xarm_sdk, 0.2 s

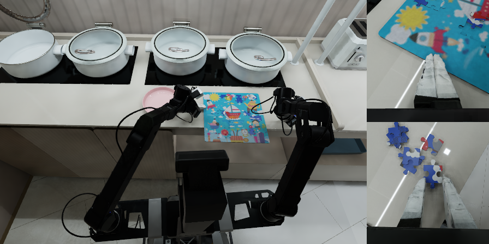R 388 -502 26, 27 -61 -75, -91 -41 0, 26. L 489 -102 15, 36 -79 -50, -91 -41 -1, 0. Camera -113 44 809, 54 -4 -84, -6 -100 0
right.set_servo_cartesian([387.6, -502.1, 26.0, 179.6, -41.4, -65.8])
right.set_gripper_position(220)
left.set_servo_cartesian([489.3, -102.0, 14.5, -179.3, -59.8, -66.5])
left.set_gripper_position(0)

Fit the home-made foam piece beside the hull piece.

right.set_servo_cartesian([388.2, -502.0, 28.8, 180.2, -42.2, -66.2])
right.set_gripper_position(166)
left.set_servo_cartesian([489.3, -102.0, 14.5, -179.2, -59.9, -66.6])
